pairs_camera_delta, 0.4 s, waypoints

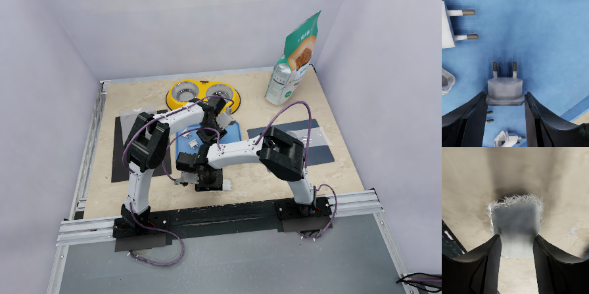R -6 153 911, 2 48 87, -1 -87 48, 34. L -54 -14 999, 18 39 90, 61 68 -41, 38. Camera 889, -2 -49 -87

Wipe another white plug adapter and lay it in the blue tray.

R: position x=+0 y=+1 z=-2 rotation rx=+0.0 ry=-0.2 rz=-0.5 grip=-34 | L: position x=+0 y=+0 z=+0 rotation rx=+0.3 ry=+0.0 rz=+0.3 grip=-38
